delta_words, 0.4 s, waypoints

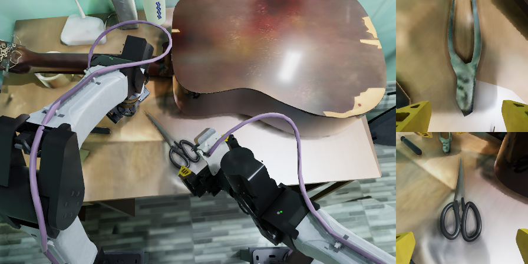R 17 605 182, -56 57 60, 73 0 68, 88. L -189 661 344, -32 91 26, 65 1 76, 61. Camera 716, 1 93 37, 100 -2 0

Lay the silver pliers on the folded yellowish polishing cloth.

R right 0 tipaway 0 open 1 L left 9 down 45 away 12 tipaway 0 close 1
